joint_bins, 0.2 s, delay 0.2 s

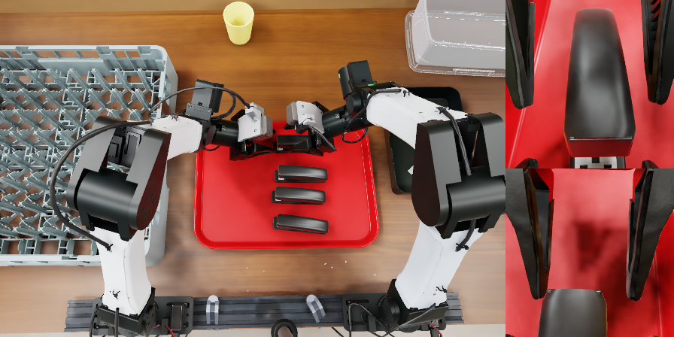R joints 8 122 75 -36 -50 -81, 370 -61 54, -4 78 -62, 100 4 -1, 55. L joints -16 125 66 -1 58 60, 370 -15 40, 1 -89 -46, -100 0 -2, 44. Camera 64 30 785, 31 0 -95, -2 -100 0

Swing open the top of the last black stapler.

128 128 126 133 127 130 149 126 130 128 135 127 123 124
